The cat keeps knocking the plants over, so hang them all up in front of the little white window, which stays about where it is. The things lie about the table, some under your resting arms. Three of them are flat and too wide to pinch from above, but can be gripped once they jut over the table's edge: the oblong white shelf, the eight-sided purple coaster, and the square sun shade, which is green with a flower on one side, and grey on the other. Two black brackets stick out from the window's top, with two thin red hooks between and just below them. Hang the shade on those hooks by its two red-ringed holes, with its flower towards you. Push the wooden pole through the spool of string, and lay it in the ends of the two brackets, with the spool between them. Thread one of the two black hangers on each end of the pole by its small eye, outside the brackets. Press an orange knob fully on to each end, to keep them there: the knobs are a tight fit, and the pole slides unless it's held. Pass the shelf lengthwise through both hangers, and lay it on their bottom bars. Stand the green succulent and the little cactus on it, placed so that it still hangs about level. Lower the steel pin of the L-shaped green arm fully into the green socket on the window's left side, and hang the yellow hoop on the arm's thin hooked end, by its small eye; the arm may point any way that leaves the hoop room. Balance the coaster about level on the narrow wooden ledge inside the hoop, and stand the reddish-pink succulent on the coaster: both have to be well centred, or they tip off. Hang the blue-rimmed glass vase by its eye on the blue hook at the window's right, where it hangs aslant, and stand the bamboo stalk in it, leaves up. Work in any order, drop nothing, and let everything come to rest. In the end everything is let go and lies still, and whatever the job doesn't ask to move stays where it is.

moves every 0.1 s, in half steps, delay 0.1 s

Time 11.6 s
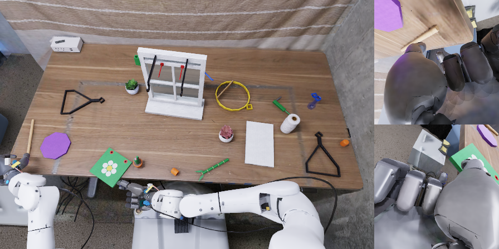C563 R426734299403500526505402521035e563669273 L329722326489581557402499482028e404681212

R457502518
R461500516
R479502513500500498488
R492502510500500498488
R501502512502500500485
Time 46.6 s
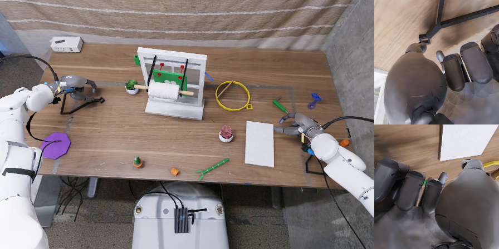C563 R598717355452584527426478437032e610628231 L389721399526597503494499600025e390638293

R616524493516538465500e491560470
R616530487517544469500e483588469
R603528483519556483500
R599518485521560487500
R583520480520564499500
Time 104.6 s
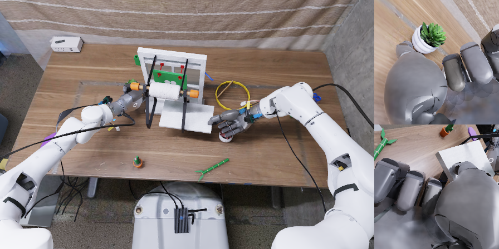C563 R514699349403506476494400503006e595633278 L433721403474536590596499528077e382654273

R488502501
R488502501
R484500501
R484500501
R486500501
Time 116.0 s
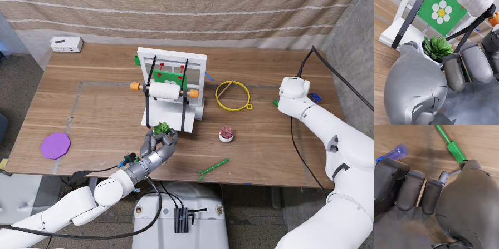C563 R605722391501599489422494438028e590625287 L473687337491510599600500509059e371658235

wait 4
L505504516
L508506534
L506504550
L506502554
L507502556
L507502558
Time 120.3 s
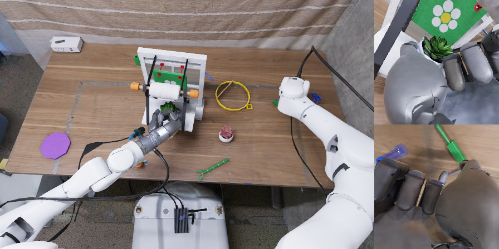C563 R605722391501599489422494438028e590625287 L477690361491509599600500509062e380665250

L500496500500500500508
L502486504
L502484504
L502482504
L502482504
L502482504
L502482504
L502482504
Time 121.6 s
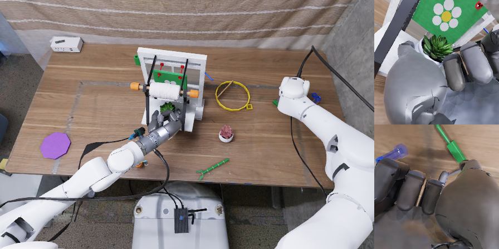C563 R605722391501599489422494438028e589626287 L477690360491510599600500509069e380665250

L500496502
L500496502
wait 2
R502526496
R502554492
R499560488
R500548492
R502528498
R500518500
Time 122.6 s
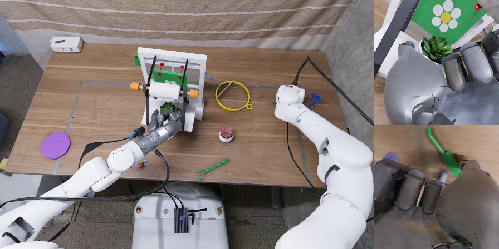C563 R606733389501599489422494437028e587630288 L477690361491509599600500509069e380665250

R498510504500498500488
R494504508500498500488
R496502506500500500477
R498500502500500500484
R500498500500500502490
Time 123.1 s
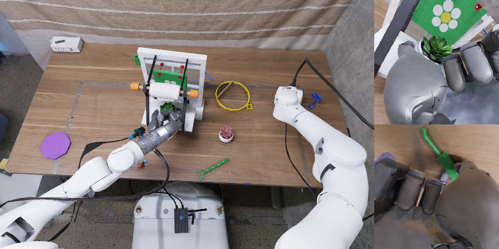C563 R606734390502599489422495437012e586631289 L477690361491509599600500509069e380665250

R500498500500500502490
R498498500500500500490
R496478502
R496458502
R500444506
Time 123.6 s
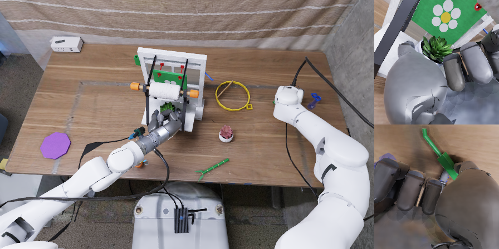C563 R605731390501599489422494437012e587630288 L477690361491509599600500509069e380665250

R500444506
R498464504
R498484504
hold
hold
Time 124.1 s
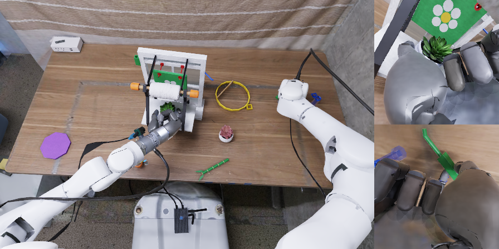C563 R606724390501599489422494437012e592625285 L477690361491509599600500509069e379665248

hold
R464484496506478502490 L495496476
R430468493510456502490 L492492454
R403456482512440501490 L491490426
R391448477514432501490 L488488410
R394444465514428501490 L484500413490500494500
R400440457512428499490 L478512421479498489500
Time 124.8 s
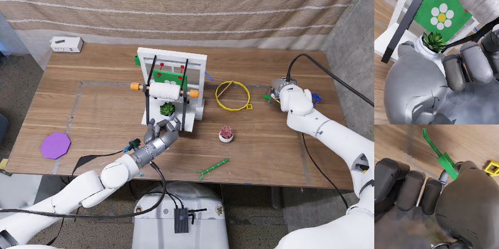C563 R584713386504600502464503407012e602620272 L475687345491512599600499510069e373660241

R411438446510430498490 L462530450461492478500
R415436442510430498490 L453542472446486466500
R425436433508430498490 L440534495446480462500e469450481
R431438427508430496490 L432530499448478462500e469448481
R438440421508432494490 L430524501448478462495
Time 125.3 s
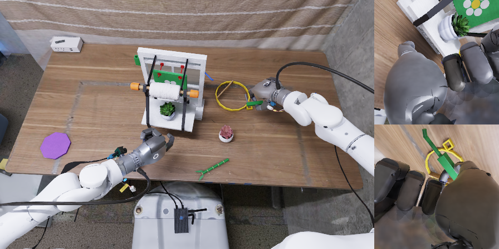C563 R563700370503599511527510404012e610613258 L466696335492557581594476526069e366650233

R440444415506432494490 L432524497448478460495
R440458409504430494490 L432520501450476460500
R440468407504430492490 L432522499448476460500
R436490407500430492490 L434522497446476458500
R426504407498430494490 L434522497448476458500
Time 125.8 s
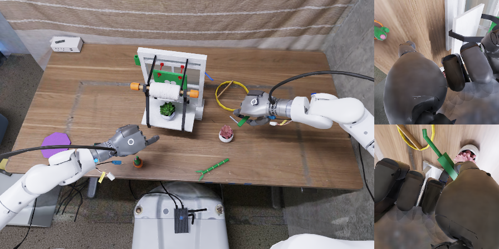C563 R548693345502599515579508439012e610610256 L454701331511589543573463558067e363644229

R418526418498434494490 L438526495448476458494
R414542424496436494490 L442530493446476458494
R407558430494440494490 L446540491446476458500
R405566440494444496490e460548578 L449550486444478459500
R408574450496450498490e450558578 L459570478442478461500
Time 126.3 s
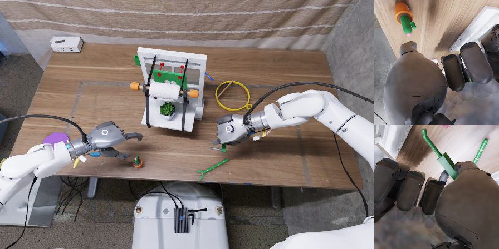C563 R528704327501599513599501490012e603615271 L443706327544590504546474585060e364645230

R404580458494452498490 L465586476442478463500
R404582464494456498490 L481592473451484472500
R404582468494458498490 L493590476461488482500
R423572476496466498490 L501550488480492491500
R437558481496474498490 L500522496492498498500
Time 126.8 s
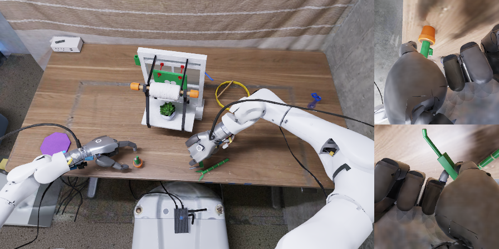C563 R506724320499600510596499528012e588626288 L439723322563575480531499595060e367652234

R468532491498488498490
R488512495
hold
hold
hold
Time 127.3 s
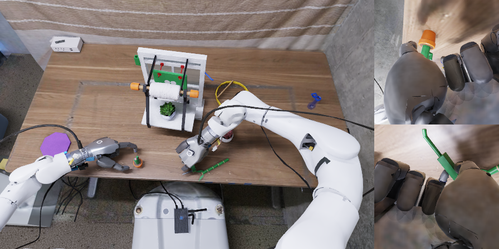C563 R502728318499600509594498533012e581629293 L439723322563575480531500595060e368653234

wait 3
R500510500500498496490
R500518500500498494490
R500520498500498492490
R502516498500498494490
R498512498500498494490
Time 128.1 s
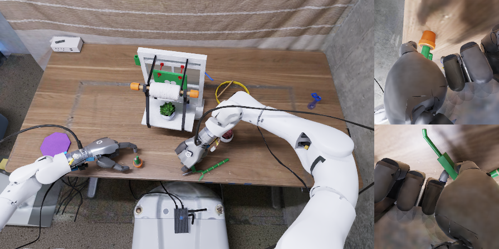C563 R501731319503600509594494534012e579630295 L439723322563575480531500595060e368653234

R500514498
R500512498500498496490
R502512498
R500510500
R502508500
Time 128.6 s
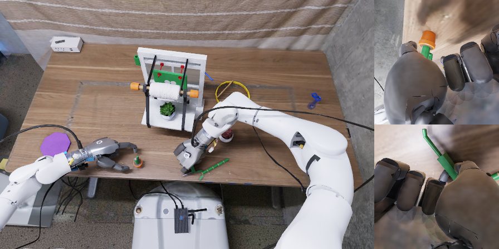C563 R501734319506599509593492535012e577631296 L439723322563575480531500595060e368653234

R500504498
hold
hold
hold
R500500500500500500514
R500500502500500500506
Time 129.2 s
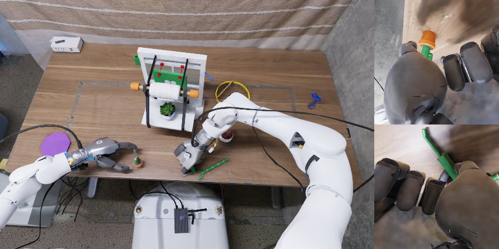C563 R501734319506599509593492535012e576631296 L439723322563575480531500595060e368653234

R498498504500500500519
R498498504500500500515
R500498504500500500508
hold
hold
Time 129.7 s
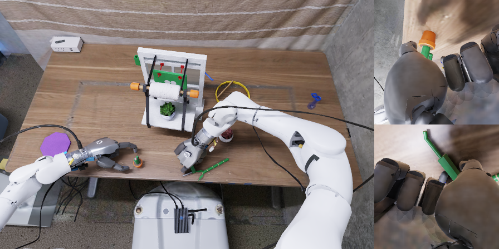C563 R502734319506599509594492534029e576631296 L439723322563575480531500595060e368654234

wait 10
L510516496
L520532493
L530532491
L532522493
L524506497502500498490
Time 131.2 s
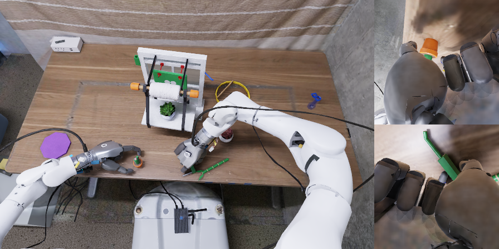C563 R502734319506599509594492534029e576631296 L443729320563575480531500595060e370657234

L514498497500500498490
L508494500500500498487
L508496500500500500492
L506496500500500500460
L504496498500500500460
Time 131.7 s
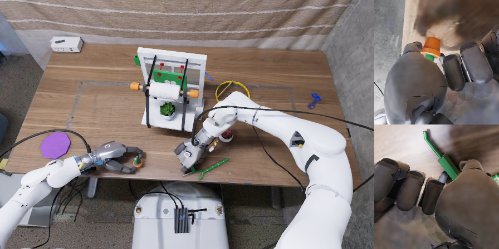C563 R502734319506599509594492534029e576631296 L446729320564574480530500595035e371658233

L500498500502500500467
L500498500502500500467
L500498502500500500467
L500476502
L500456502
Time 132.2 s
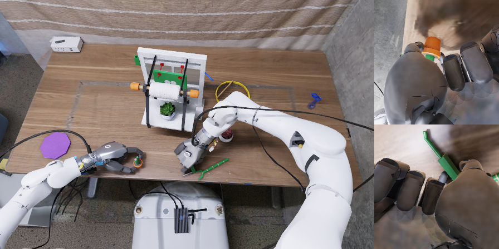C563 R502734319506599509594492534029e576631296 L446728320564574480530501595035e370656233

L500446500
L500450498
L502470498
L502488498
hold
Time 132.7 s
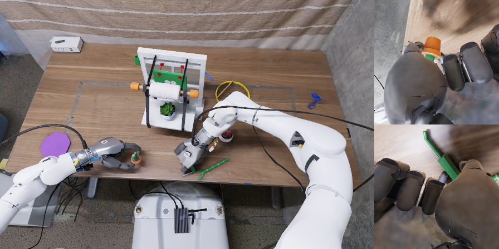C563 R502734319506599509594492534029e576631296 L446719320564574480530500595035e367652231

hold
hold
hold
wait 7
R496478496 L487486533498496500490
R494456494 L477472567494492500490
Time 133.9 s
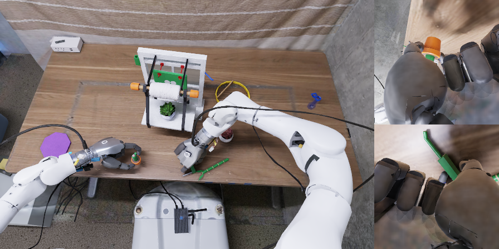C563 R502733319506599508594491534029e578630295 L445718321564574479530501595035e367652233

R502434498500502502500 L469456600496488498490
R514426505500508504500 L469448612496488498490
R563444513495528514500 L479440615502490496490
R605464519491544524500 L491434617506490496490
R633480528489556527500 L505430610508490498490
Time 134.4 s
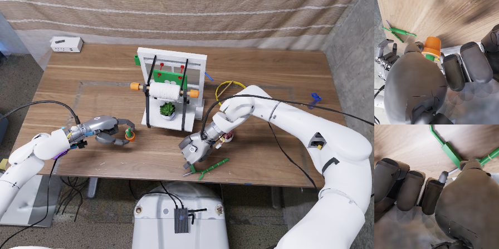C563 R511719319497600503598503518029e589625287 L440705346568572483521503598035e369653244

R627478528489558529500 L515426605508492502490
R622474540491560530500 L520434587506494504490
R622474548491562528500 L519442571504494506490
R619472557491562526505 L514468537
R619474563493564526505 L509486514
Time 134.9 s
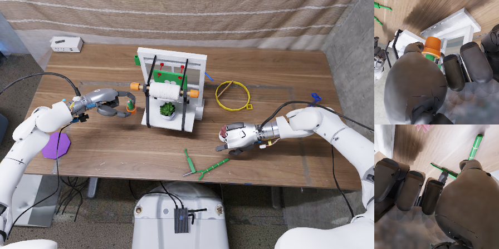C563 R540712329471596503590529466031e605622266 L443692365566574490515500599035e372654255

R615472567493564524500 L504502500
R615476565493564522500
R609476567493564522500
R609480565491566522500
R609484565489566521500
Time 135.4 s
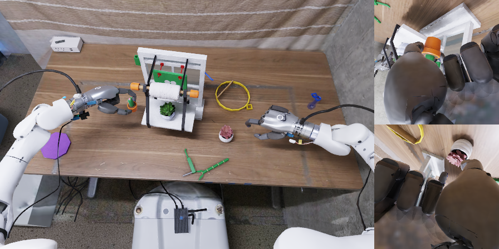C563 R566703349455587520547543422033e609621256 L443692365566574490515500599035e372654255

R607486565489564521500
R603488563489564521505
R601490561487564521505
R586494546489554519500
R572496539491546514500
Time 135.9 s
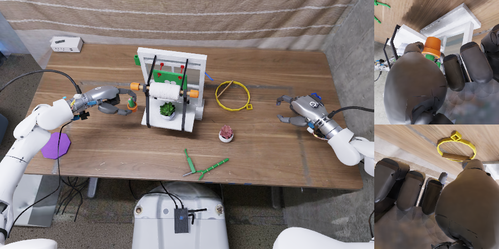C563 R592698366455581539488538408037e611619250 L443692365566574490515500599035e372654255

R574498541491548516500
R580494544491552518500
R594498540491556522500
R604504537493560524500
R609520525493560526500
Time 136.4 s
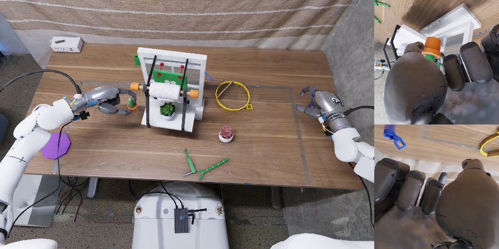C563 R617698377464576554439524425037e611617251 L443692365566574490515500599035e372654255

R605528515495558528500
R608538497497552526500
R612544487501548526500
R593540482503538520500
R571536481503526516500
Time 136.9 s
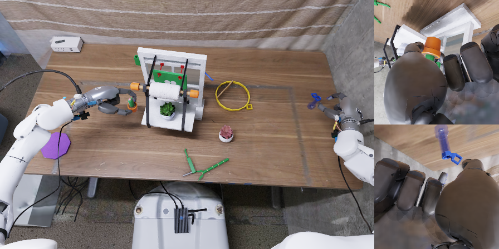C563 R644707376474569568408504460037e609619255 L443692365566574490515500599035e372654255

R536518490502512508500
R512506495
R498496504
R496494504
R496494504
R498494504
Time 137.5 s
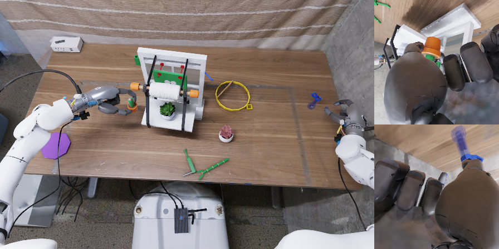C563 R648710375475568569406501465037e609621257 L443692365566574490515500599035e372654255

R500494504
R500494504
R500494504
R500496504
R500496502
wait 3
L516498499
L534498498500500498490
